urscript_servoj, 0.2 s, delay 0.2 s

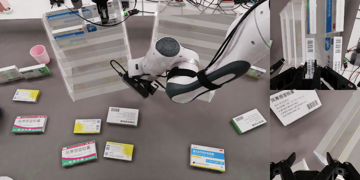R joints 22 41 26 -109 -46 162 -60, 449 15 54, 22 27 -94, 57 74 35, 88. L joints -45 25 13 -85 6 116 -142, 606 142 301, 20 8 -98, 95 24 21, 22. Camera -23 2 799, 52 3 -86, 0 -100 -4
servoj([0.3916, 0.7117, 0.4455, -1.8982, -0.7947, 2.8302, -1.0490]) # right
rq_move(1) # right
servoj([-0.7937, 0.4431, 0.2199, -1.4808, 0.1008, 2.0250, -2.4703]) # left
rq_move(193) # left

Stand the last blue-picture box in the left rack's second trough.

servoj([0.3949, 0.7377, 0.4446, -1.8783, -0.7928, 2.8249, -1.0564]) # right
servoj([-0.7849, 0.4426, 0.2095, -1.4983, 0.0705, 2.0437, -2.4607]) # left
rq_move(194) # left
